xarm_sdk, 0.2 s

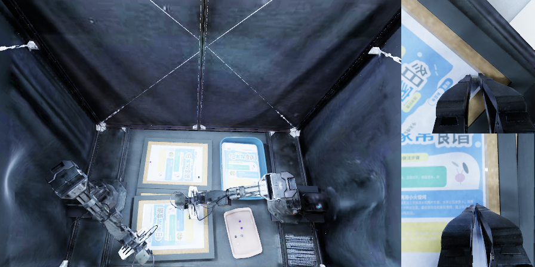R -30 72 40, -3 58 -81, 100 5 0, 0. L -223 245 41, -25 -26 -93, -71 70 0, 9. Camera -211 11 1238, 44 -2 -90, 2 -100 3
right.set_servo_cartesian([-29.9, 72.1, 39.7, -179.9, -35.7, 93.0])
right.set_gripper_position(0)
left.set_servo_cartesian([-222.8, 245.0, 40.9, -179.9, -21.0, -134.5])
left.set_gripper_position(117)

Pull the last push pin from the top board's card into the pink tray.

right.set_servo_cartesian([-29.9, 67.5, 29.6, -180.2, -34.1, 93.4])
left.set_servo_cartesian([-223.9, 243.7, 44.0, -179.9, -19.7, -134.5])
left.set_gripper_position(0)
